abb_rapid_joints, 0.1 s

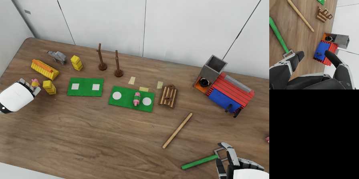R joints 24 -23 -2 -42 -63 6 -2, 328 -260 173, 74 19 -65, 64 14 76, 43, tips -10 123 180, -8 187 174, -12 129 110, -34 125 105, -51 127 109. L joints -9 56 -19 32 92 -6 52, 462 460 45, 66 22 -72, 47 -87 16, 7, tips 49 143 167, 45 171 161, 41 132 105, 62 129 97, 78 128 96. Camera 169 -42 764, 46 10 -88, 22 -98 0
T_ROB_R: MoveAbsJ [24.2,-22.8,-1.9,-41.7,-62.9,6.2,-2.5], vmax, fine, tool0;
T_ROB_R: g_MoveTo 43.0;
T_ROB_R: Set_thumb [-10.1,123.2,179.8];
T_ROB_R: Set_index [-7.5,187.3,173.7];
T_ROB_R: Set_middle [-12.3,129.2,110.4];
T_ROB_R: Set_ring [-34.0,124.9,104.8];
T_ROB_R: Set_little [-50.7,126.9,108.9];
T_ROB_L: MoveAbsJ [-8.7,55.9,-18.6,31.5,92.0,-6.0,52.0], vmax, fine, tool0;
T_ROB_L: g_MoveTo 6.8;
T_ROB_L: Set_thumb [49.2,143.2,166.9];
T_ROB_L: Set_index [45.4,170.6,160.6];
T_ROB_L: Set_middle [40.7,131.6,105.3];
T_ROB_L: Set_ring [62.3,128.6,97.3];
T_ROB_L: Set_little [77.9,128.0,95.9];

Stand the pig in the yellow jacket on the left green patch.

T_ROB_R: g_MoveTo 49.9;
T_ROB_R: Set_thumb [-10.0,123.4,179.8];
T_ROB_R: Set_index [-7.5,187.1,173.7];
T_ROB_L: MoveAbsJ [-7.2,57.3,-16.6,26.6,91.4,-4.6,49.5], vmax, fine, tool0;
T_ROB_L: g_MoveTo 0.0;
T_ROB_L: Set_thumb [49.3,143.0,166.9];
T_ROB_L: Set_index [45.4,170.7,160.7];
T_ROB_L: Set_middle [40.7,131.6,105.2];
T_ROB_L: Set_little [77.9,128.0,95.8];
